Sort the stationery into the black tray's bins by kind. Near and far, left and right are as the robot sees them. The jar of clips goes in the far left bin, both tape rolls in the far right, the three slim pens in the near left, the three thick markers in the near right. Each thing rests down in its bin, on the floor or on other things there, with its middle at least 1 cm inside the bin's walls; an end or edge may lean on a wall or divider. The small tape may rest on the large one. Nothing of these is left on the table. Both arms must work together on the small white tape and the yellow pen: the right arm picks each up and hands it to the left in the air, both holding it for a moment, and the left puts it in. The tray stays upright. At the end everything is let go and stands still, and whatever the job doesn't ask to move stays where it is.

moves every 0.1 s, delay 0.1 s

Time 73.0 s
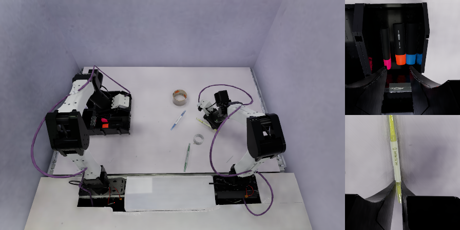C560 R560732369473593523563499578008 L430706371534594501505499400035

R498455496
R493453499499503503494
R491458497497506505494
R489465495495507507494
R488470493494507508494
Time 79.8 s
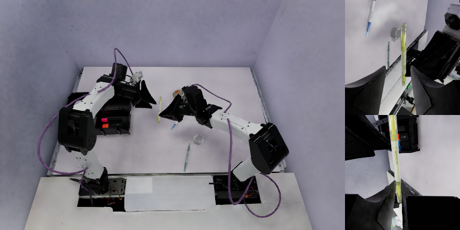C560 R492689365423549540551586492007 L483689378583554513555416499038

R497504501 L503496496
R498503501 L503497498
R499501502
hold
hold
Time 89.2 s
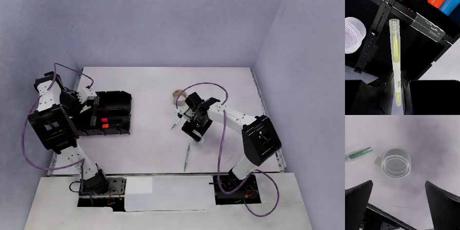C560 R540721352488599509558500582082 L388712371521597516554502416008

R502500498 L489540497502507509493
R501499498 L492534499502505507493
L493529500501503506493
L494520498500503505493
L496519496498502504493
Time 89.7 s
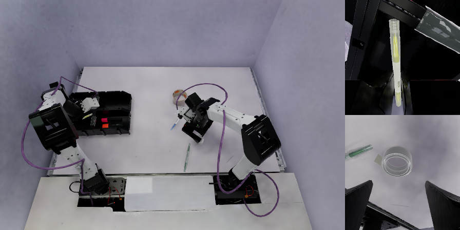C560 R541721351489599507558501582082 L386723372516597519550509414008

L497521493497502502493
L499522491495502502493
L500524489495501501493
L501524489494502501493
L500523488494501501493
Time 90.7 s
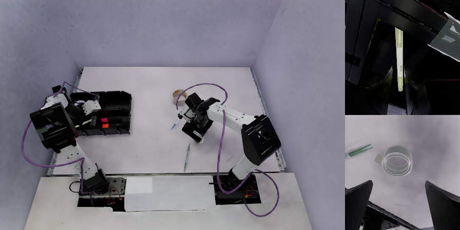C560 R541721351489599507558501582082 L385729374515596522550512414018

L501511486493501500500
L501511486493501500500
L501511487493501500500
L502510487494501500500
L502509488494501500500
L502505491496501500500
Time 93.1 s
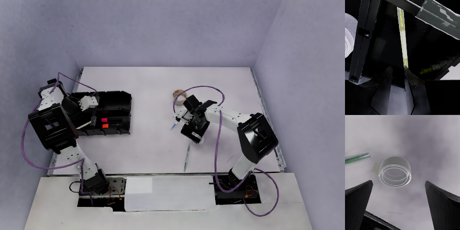C560 R539727353488599508549499587082 L384715371515598515548506412018

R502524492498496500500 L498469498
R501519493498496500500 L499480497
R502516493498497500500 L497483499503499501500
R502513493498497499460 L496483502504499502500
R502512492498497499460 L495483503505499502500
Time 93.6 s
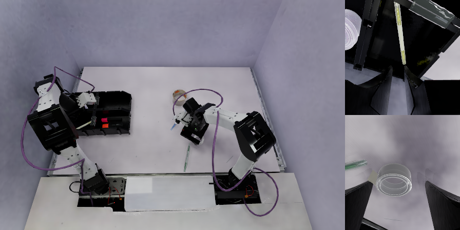C560 R539730353487599509549498587071 L385711370517598512548503412018

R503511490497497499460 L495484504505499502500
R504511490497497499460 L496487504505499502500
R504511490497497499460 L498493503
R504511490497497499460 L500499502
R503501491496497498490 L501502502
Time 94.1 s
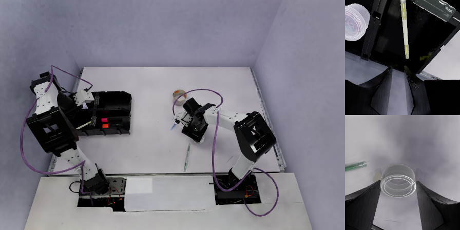C560 R539731354487599510548498588053 L384706371514598517549508413018

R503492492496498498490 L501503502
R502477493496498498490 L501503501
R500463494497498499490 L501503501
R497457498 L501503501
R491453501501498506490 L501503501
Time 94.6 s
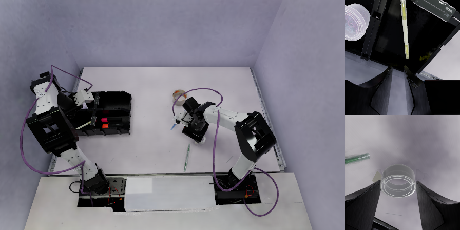C560 R539727352489599506547500588053 L384706371514598517549508413018

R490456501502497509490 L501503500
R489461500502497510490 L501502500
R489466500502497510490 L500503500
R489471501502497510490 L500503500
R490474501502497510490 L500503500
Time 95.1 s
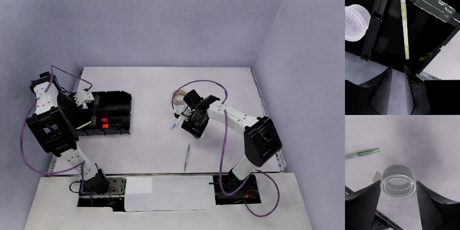C560 R536715353481598509545501589053 L384706371514597517549508413018

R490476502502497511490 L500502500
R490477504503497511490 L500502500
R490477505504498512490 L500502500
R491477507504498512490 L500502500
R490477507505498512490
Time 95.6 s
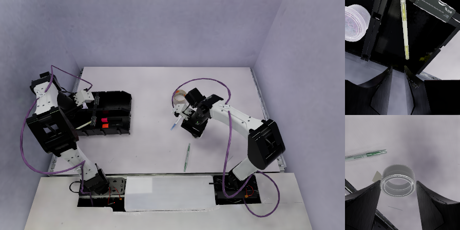C560 R534712352474596508542504591053 L384706371514597517549508413018

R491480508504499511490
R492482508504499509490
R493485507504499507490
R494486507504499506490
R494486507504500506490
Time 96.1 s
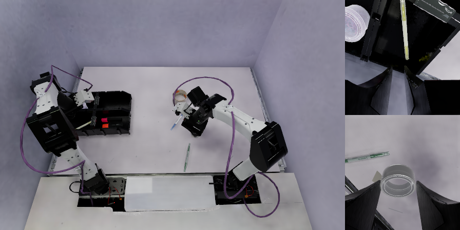C560 R533710352469595508541506591053 L384706371515598517549508413018

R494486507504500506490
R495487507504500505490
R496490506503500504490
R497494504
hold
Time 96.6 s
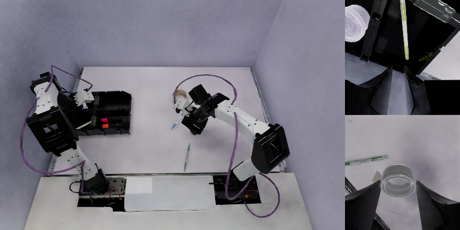C560 R531706354463592512541505591053 L384706371515598517549508413018

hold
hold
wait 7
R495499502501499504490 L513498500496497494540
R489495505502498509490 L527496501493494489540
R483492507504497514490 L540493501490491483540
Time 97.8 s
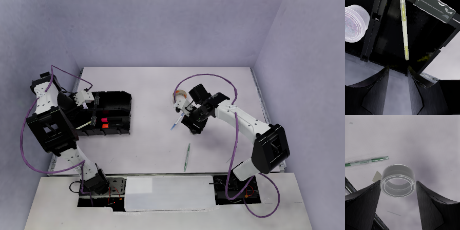C560 R530706355461591512540505591053 L384707371517597516550505414056

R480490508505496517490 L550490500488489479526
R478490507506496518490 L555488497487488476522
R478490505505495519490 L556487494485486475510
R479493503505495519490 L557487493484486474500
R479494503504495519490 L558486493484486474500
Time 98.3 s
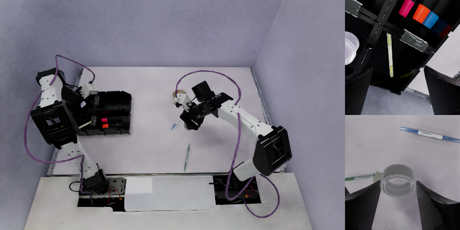C560 R524702359445582516537506593053 L398705374535593509558485420081

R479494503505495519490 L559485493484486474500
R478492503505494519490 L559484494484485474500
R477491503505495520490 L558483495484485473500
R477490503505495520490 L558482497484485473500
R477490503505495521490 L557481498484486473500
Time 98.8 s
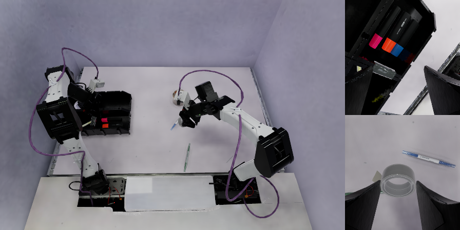C560 R517699362429568517530507595053 L416703373559581502561457434081

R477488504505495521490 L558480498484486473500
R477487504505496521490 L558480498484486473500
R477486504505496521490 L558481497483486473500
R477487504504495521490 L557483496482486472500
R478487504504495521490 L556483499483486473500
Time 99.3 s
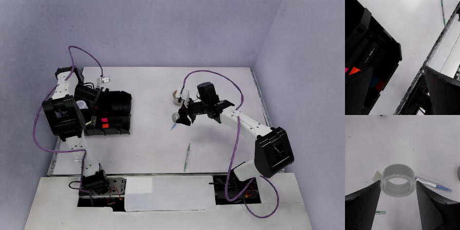C560 R509695365414548518524507597053 L436698374580560501553429453081

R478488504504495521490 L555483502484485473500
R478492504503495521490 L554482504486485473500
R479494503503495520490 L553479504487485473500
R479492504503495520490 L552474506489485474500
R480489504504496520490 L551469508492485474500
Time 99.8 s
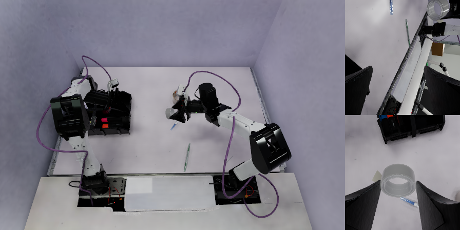C560 R502691368405528516518506598053 L453699373592538504538410478081

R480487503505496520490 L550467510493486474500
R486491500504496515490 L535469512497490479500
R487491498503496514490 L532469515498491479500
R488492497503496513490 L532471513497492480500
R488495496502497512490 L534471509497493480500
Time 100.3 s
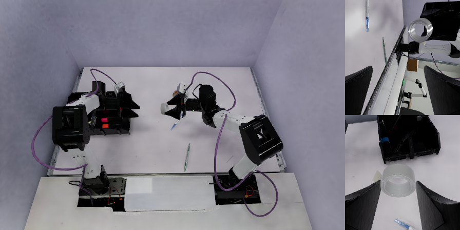C560 R496687371401508514514503599053 L466697374596521516522403495081

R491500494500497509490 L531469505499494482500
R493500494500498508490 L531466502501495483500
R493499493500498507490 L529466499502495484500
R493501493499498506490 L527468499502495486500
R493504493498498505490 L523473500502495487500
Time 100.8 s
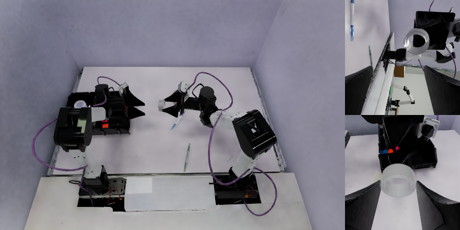C560 R494684373401497512512500599053 L473694376597510520509400502081

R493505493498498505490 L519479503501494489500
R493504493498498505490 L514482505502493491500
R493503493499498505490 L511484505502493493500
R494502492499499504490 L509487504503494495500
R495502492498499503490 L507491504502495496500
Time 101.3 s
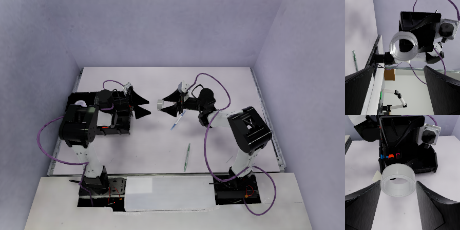C560 R492684374401492510510500599053 L479689375597500522499400504081

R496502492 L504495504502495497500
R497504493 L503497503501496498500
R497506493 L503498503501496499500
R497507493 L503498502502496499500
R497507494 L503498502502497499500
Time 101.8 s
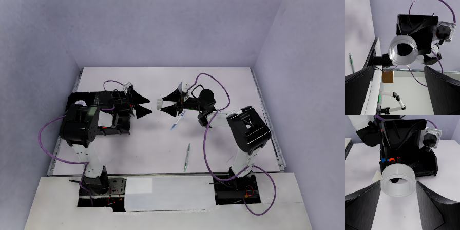C560 R492683373401490509509499600053 L480689376597498524497400504081

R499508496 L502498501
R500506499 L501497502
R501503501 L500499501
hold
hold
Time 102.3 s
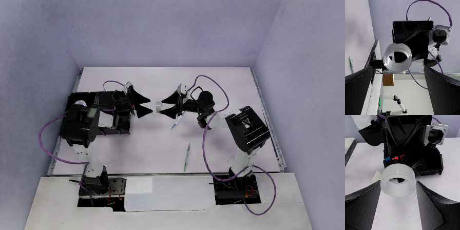C560 R491685371401490508508502600053 L480688376596497527496400502081

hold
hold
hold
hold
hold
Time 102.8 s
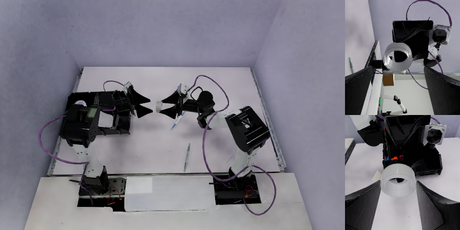C560 R491685372401490509509502600053 L480688376596497527496400502081

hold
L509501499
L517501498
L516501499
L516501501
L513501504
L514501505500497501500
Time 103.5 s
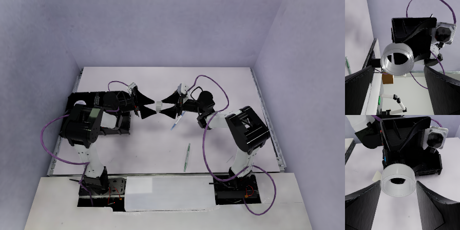C560 R491685372401490509509502600053 L486688374597496524496400503081

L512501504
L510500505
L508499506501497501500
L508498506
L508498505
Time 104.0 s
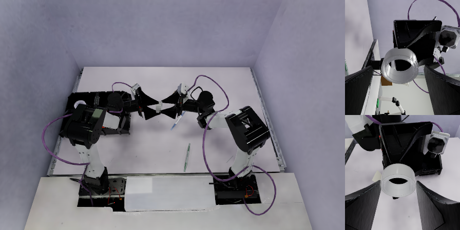C560 R491685372401490509509502600053 L490689374597498525496400505081

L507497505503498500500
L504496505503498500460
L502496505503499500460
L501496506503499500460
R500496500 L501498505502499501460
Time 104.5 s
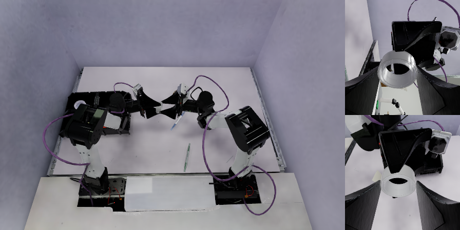C560 R491686372401491509509503600053 L492689374597497525496400505054

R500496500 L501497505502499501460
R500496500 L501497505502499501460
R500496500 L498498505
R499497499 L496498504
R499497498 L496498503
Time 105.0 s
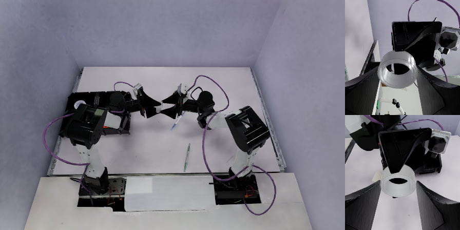C560 R492686372401491510510503599053 L492689375597498525497400504054

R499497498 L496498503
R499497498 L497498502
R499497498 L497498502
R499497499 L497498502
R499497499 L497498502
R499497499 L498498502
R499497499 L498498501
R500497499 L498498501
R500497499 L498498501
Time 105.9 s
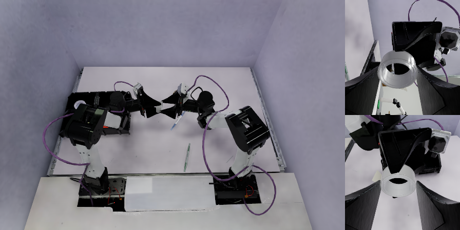C560 R492686372401491511510503599053 L492689375597498525497400504054

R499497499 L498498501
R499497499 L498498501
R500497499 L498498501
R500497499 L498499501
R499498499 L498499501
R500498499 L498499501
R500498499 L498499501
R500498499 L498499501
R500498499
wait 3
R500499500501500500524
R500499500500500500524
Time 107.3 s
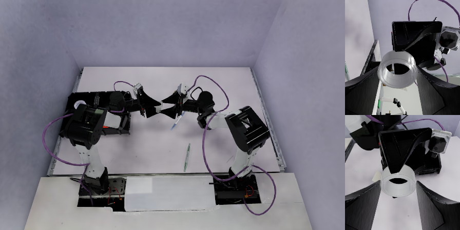C560 R491686372401490510510503599053 L492689375597498525497400503054

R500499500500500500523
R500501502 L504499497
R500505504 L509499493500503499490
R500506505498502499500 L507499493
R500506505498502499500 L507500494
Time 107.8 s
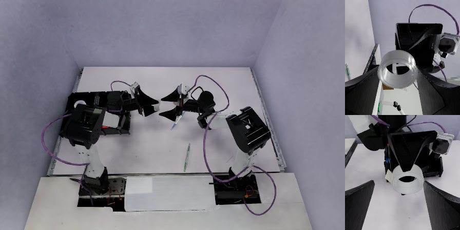C560 R491684371401489507507500600076 L489688377596498528497400502054

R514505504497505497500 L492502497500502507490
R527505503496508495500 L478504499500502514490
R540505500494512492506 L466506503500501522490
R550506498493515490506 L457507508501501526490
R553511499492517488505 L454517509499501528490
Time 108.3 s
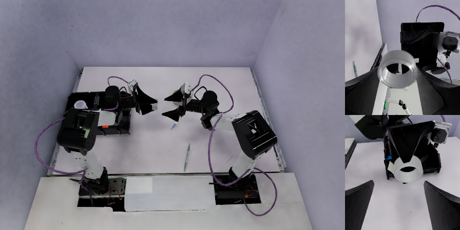C560 R499680369401492514514502599081 L484685380595509531511401495054

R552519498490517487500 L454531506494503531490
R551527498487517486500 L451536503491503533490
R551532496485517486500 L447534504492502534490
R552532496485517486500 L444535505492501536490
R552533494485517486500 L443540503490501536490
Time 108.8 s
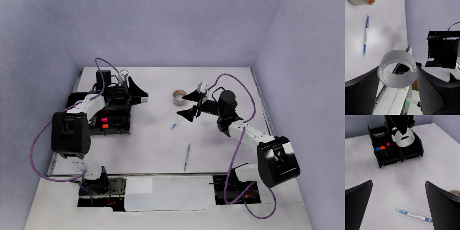C560 R515676369405501532532503595082 L472686387588533533538408491054

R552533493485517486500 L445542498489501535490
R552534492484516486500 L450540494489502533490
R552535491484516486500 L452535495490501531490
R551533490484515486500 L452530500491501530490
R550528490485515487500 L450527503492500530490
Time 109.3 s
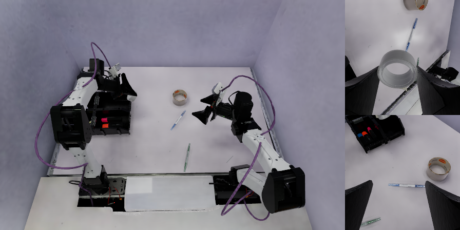C560 R536679367417518552554507584082 L454695394565568534574433492054

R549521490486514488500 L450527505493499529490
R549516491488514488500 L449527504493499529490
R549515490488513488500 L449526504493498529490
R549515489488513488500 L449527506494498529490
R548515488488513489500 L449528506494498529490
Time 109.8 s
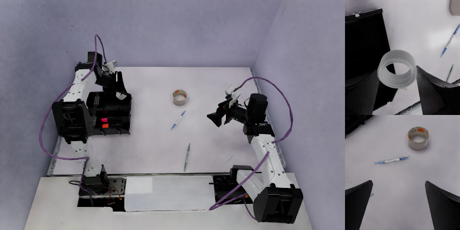C560 R552681365430532564569507572082 L440699400540585536591460493054

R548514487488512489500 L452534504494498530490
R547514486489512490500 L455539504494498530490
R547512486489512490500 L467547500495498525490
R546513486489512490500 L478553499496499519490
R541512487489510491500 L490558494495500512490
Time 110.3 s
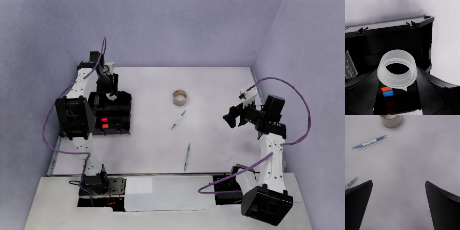C560 R573681362451547574584502554082 L425710404506593536600495496054

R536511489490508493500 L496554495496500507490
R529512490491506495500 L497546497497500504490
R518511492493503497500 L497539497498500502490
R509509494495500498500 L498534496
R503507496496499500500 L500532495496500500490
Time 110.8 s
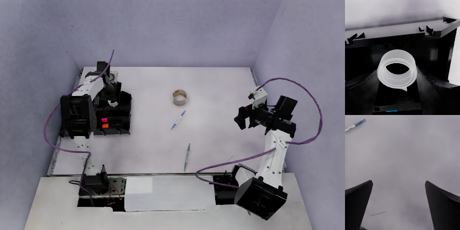C560 R583683360462555574589500546082 L424722404501593536600500496054

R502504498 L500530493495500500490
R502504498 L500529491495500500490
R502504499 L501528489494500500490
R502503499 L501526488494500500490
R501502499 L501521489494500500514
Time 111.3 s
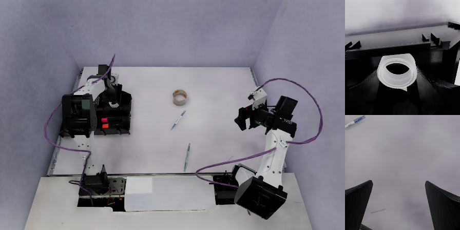C560 R583683359462557573589500546082 L424727405501593537600501496054

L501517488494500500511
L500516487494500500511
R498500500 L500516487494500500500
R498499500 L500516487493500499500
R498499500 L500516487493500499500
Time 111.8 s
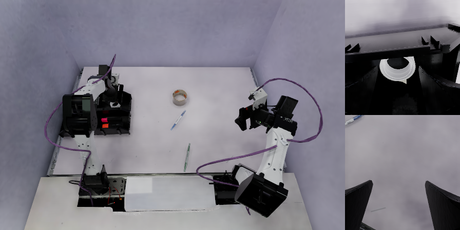C560 R584685359462558572589502546082 L424727405501593538600501496065

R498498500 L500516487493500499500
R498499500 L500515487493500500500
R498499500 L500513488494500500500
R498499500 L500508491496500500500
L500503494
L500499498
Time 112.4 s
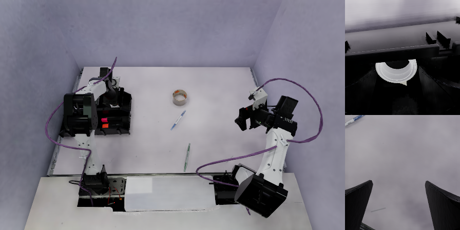C560 R584684359462558572589501546082 L424731402501594533600501496065

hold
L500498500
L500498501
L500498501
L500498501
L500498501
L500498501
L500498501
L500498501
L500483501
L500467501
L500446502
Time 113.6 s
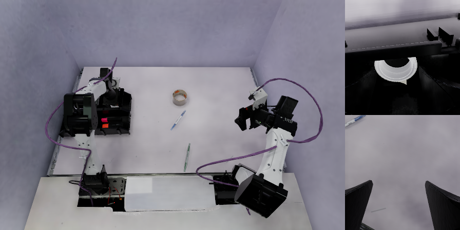C560 R584684359461558572589501546082 L424731401501595531600500496065

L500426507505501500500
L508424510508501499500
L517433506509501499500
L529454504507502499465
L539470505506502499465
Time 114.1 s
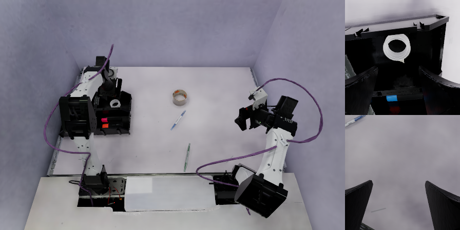C560 R584684359461558572589501546082 L427711403502593536600501493055

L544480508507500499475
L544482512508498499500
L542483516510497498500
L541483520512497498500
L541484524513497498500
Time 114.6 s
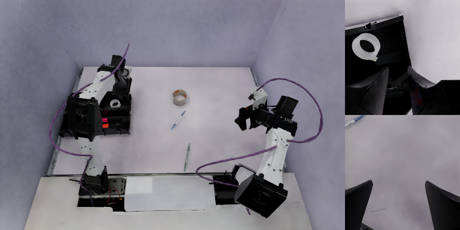C560 R584684359461557572589501546082 L445710403504593537599501488030

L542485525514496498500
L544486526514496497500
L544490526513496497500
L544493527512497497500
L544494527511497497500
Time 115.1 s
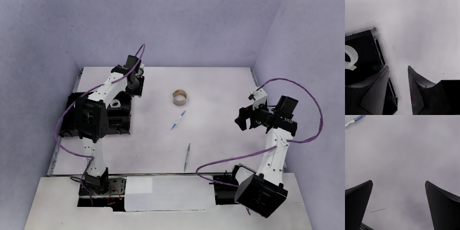C560 R584684359461557572589501546082 L461708406506589546599501486030

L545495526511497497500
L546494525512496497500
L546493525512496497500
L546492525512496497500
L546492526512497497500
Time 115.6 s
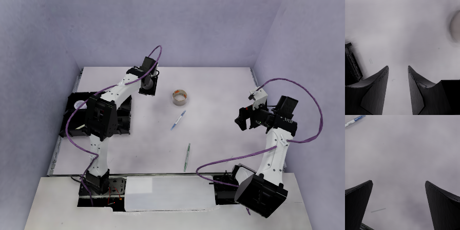C560 R584684359461557572589501546082 L477709410507586551599502484030

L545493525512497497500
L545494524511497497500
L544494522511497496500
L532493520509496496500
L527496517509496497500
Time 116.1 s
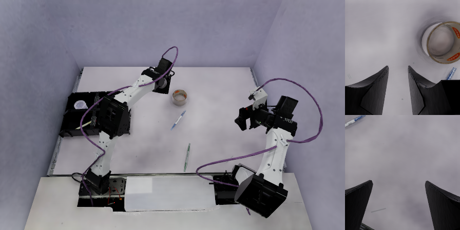C560 R584684359461557572589501546082 L495710414509581558598503481030

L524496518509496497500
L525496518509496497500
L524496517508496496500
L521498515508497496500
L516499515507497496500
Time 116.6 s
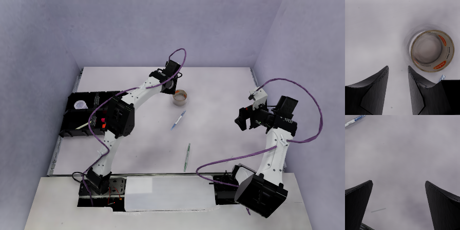C560 R584684359461558572589501546082 L501712416509579561598504482030

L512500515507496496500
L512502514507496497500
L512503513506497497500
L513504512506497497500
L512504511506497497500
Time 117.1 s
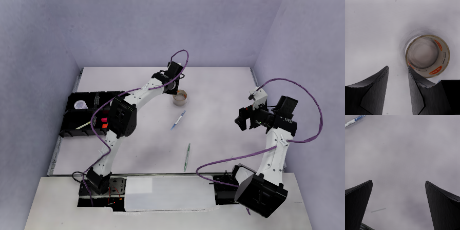C560 R584684359461558572589501546082 L504713417509577564598504482030

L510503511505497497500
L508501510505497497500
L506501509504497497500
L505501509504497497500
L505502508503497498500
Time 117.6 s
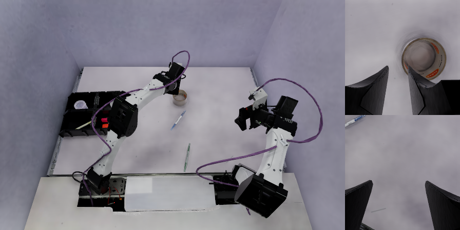C560 R584684359461558572589501546082 L505714418510575565598503482030

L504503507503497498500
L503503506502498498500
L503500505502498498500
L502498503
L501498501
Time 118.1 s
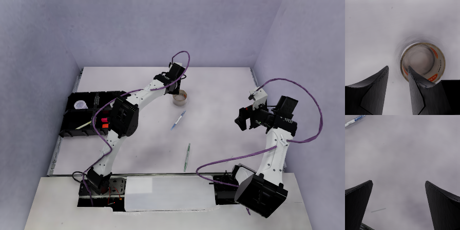C560 R584684359461558572589501546082 L506714420509574567599501485030

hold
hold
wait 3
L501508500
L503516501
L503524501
